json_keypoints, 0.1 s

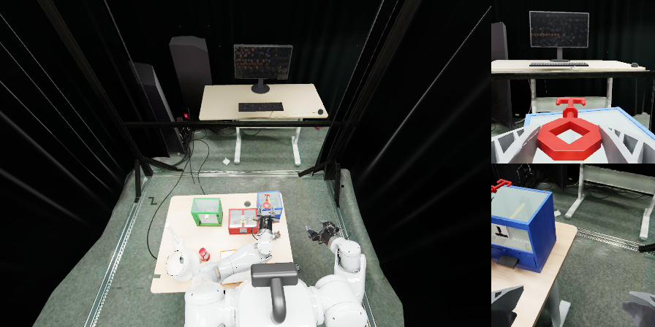R 361 -294 241, 78 24 -57, 30 -96 0, 79. L 514 -59 192, 99 -15 -3, -15 -99 0, 42. Camera -57 72 1274, 64 -1 -77, -3 -100 -1
{"right": {"points": [267.1, -322.7, 310.1, 346.5, -246.4, 241.4, 375.6, -340.8, 241.3]}, "left": {"points": [395.0, -41.8, 195.3, 509.1, -89.9, 191.7, 518.1, -28.6, 191.8]}}

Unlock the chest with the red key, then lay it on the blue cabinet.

{"left": {"points": [395.6, -47.5, 190.5, 513.3, -72.9, 188.8, 515.9, -53.1, 188.6]}}
